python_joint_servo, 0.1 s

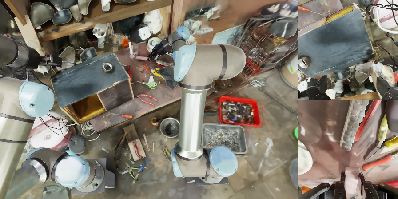R joints 86 -52 93 -140 -51 -75, 705 -45 51, 15 62 -77, -97 24 0, 25. L joints 72 -128 112 -103 -82 -16, 367 366 419, 49 0 -87, -1 100 -1, 88. Camera -103 -9 954, 48 -2 -88, -6 -100 -2
right.servo_j([1.506, -0.901, 1.619, -2.450, -0.892, -1.317])
right.gripper.move(0.025)
left.servo_j([1.256, -2.229, 1.959, -1.799, -1.428, -0.277])
left.gripper.move(0.088)

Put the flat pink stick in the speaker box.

right.servo_j([1.505, -0.927, 1.612, -2.423, -0.892, -1.317])
right.gripper.move(0.000)
